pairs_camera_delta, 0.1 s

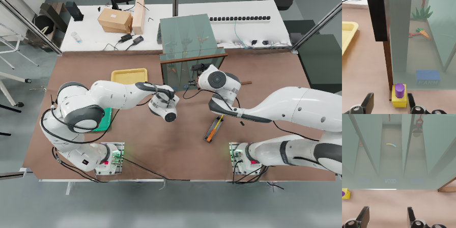R 168 -206 859, -5 -20 98, 99 -13 2, 52. L -39 -153 1049, -11 -50 86, 99 -15 4, 47. Camera 1051, -2 -32 -95

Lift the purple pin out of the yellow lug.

R: position x=+0 y=+0 z=+0 rotation rx=-0.1 ry=+0.1 rz=+0.0 grip=-1 | L: position x=+7 y=-3 z=+0 rotation rx=+0.8 ry=+0.8 rz=+0.2 grip=+1
